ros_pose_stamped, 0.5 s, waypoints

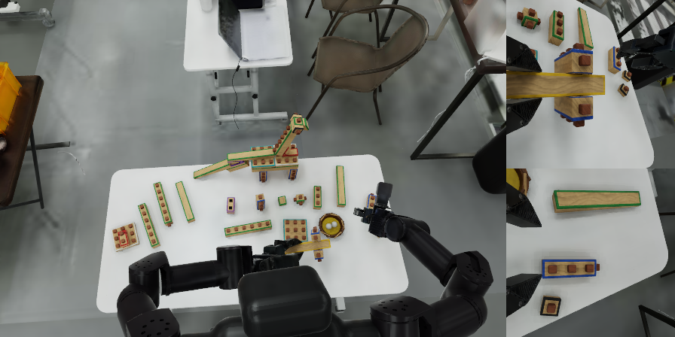R 462 -421 94, 42 -12 -90, -31 -95 -1, 57. L 338 -134 127, 35 -69 -63, -91 -9 -40, 31. Camera 7 38 1464, 45 -2 -89, -7 -100 -1
right_pose: {position: {x: 0.4622, y: -0.4205, z: 0.0942}, orientation: {x: 0.962, y: -0.156, z: 0.221, w: 0.028}}
right_gripper: {position: 0.0572}
left_pose: {position: {x: 0.3376, y: -0.1337, z: 0.1274}, orientation: {x: 0.612, y: -0.665, z: 0.412, w: 0.118}}
left_gripper: {position: 0.0312}

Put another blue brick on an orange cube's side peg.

right_pose: {position: {x: 0.4731, y: -0.4509, z: 0.0718}, orientation: {x: 0.952, y: -0.160, z: 0.256, w: 0.041}}
right_gripper: {position: 0.0575}
left_pose: {position: {x: 0.3500, y: -0.1309, z: 0.1381}, orientation: {x: 0.672, y: -0.614, z: 0.358, w: 0.206}}
left_gripper: {position: 0.0000}
